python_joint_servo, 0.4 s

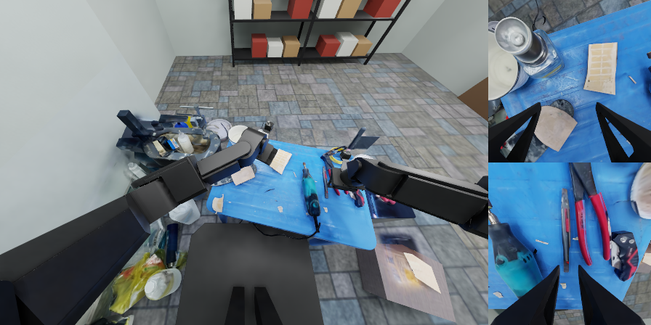R joints -30 60 68 -111 -83 -58 51, 412 -330 50, 6 -2 -100, -19 -98 0, 29. L joints 36 -9 -64 90 32 32 -77, 537 -38 87, 30 -20 -93, -52 -85 2, 86. Torso joints 180. Base. Camera 218 25 568, 50 0 -87, 1 -100 0
right.servo_j([-0.530, 1.044, 1.189, -1.944, -1.447, -1.012, 0.886])
right.gripper.move(0.029)
left.servo_j([0.626, -0.158, -1.120, 1.564, 0.565, 0.559, -1.347])
left.gripper.move(0.086)
torso.move(0.180)
base.move(0.000, 0.000, 0.000)

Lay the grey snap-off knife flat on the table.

right.servo_j([-0.514, 1.036, 1.173, -1.940, -1.435, -1.011, 0.891])
right.gripper.move(0.028)
left.servo_j([0.613, -0.303, -1.125, 1.688, 0.595, 0.574, -1.324])
left.gripper.move(0.088)
